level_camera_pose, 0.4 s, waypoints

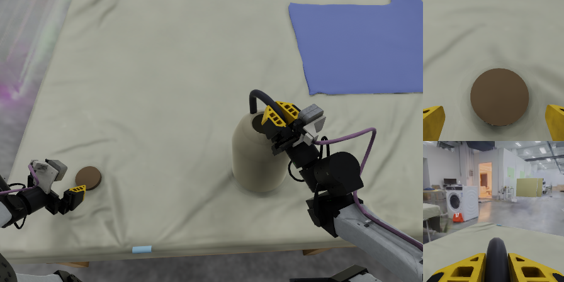R 144 508 354, -51 -24 82, 85 -1 53, 18. L -374 759 282, 45 58 68, 83 1 -55, 82. Camera 822, 2 88 47, 100 -2 0
R536627338449476582585499553018 L407690321545558568583501445082

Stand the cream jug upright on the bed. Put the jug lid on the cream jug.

R536631339449481584585500552000 L407690320546558567583499444083
